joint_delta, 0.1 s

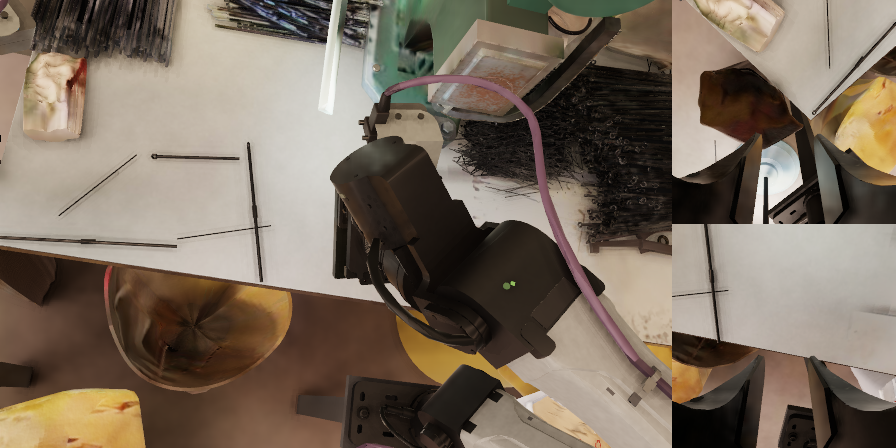R joints 50 59 47 -52 20 32, 171 -170 125, 53 10 -84, 21 -98 2, 35. L joints -20 61 55 -59 13 22, 195 213 149, 31 -35 -89, -71 -70 3, 43. Camera 3 -16 703, 29 -21 -94, 10 -96 24

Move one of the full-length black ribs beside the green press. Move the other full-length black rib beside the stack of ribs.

R569526468559560583493 L451479451557522514492
